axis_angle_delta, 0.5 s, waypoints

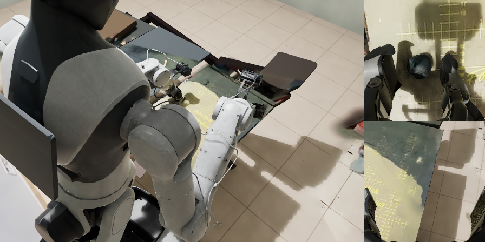R 455 -257 205, 81 8 -58, 12 -99 2, 120. L 477 81 18, 47 -10 -87, -21 -98 0, 50. Camera -255 -470 982, 51 37 -78, 59 -81 1

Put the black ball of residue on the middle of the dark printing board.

left position: -0.1 0.1 -0.2; rotation: 0.66 0.75 0.06 0.3; gripper: 0.0
